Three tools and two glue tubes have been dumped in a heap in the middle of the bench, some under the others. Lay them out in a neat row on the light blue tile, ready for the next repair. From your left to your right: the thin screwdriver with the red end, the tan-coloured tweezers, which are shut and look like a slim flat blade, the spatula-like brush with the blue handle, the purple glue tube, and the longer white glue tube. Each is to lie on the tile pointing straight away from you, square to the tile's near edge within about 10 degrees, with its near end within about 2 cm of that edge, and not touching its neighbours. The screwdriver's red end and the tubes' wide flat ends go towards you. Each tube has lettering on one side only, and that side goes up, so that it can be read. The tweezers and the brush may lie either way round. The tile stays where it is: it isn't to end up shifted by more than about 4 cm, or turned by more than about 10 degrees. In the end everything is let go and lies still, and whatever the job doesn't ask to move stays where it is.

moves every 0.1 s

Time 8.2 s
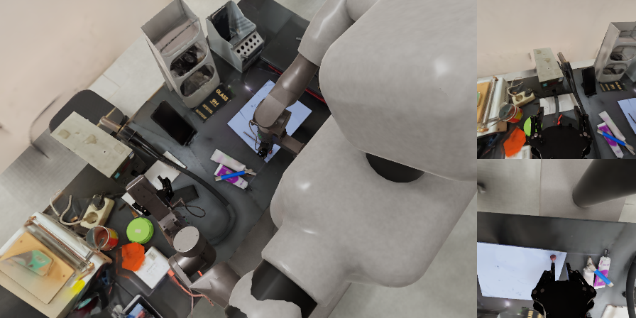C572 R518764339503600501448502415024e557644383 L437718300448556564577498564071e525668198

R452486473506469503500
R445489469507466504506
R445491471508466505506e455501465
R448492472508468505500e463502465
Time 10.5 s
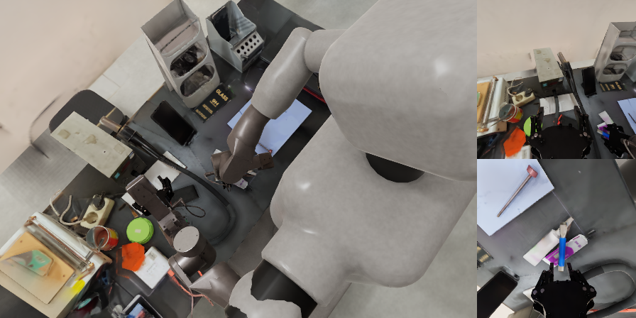C572 R484770322489598515521517404030e533654356 L437718300448556564577498564071e525668198

R500507499
R500505499500499500491e507509498
R499504499500499501491e508510498
R502503498499501500474
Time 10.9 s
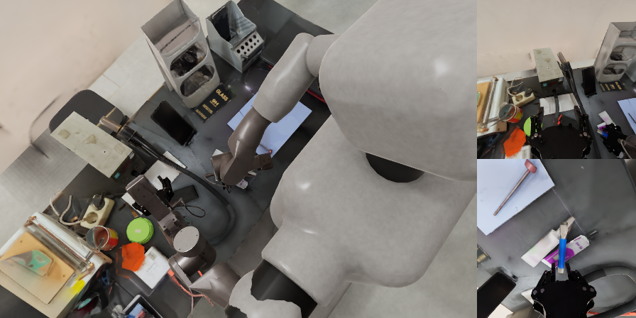C572 R483772321488598515522518404019e535656355 L437718300448556564577498564071e525668198

R501501499499501500478
R500500500500501500487
R500500500500500500487
R500500499500500500487
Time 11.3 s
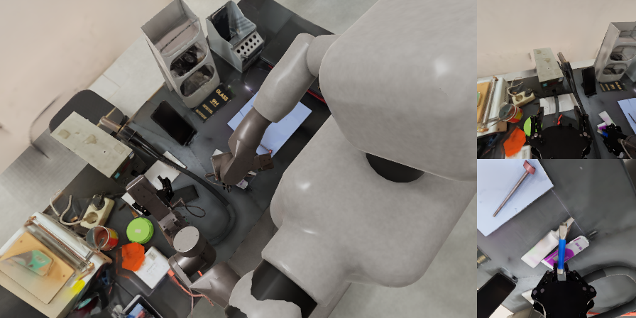C572 R483772321488598515521518404015e535656355 L437718300448556564577498564071e525668198

R500494499
R500488500
R499478500
R498470502
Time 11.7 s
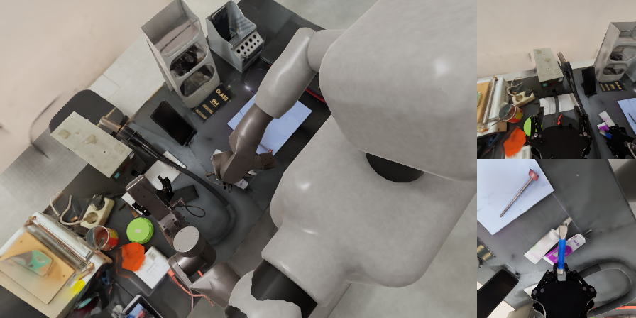C572 R484766321489598516521518404015e535655358 L437718300448556564577498564071e525668198

R497474501e508498514
R497481502e509502509
R500492500
R501498499
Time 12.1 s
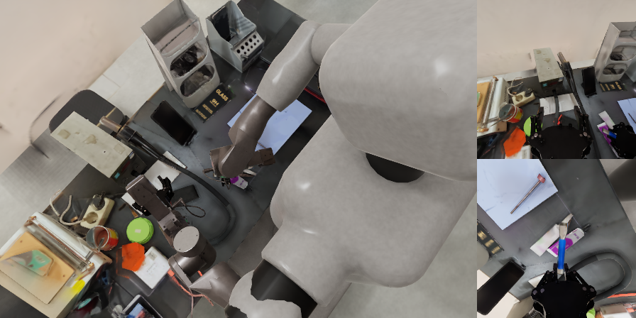C572 R483759321488598516521518404015e537654361 L437718300448556564577498564071e525668198

hold
hold
R503499502500506498490
R505498504500512497490
R509497509501524496490
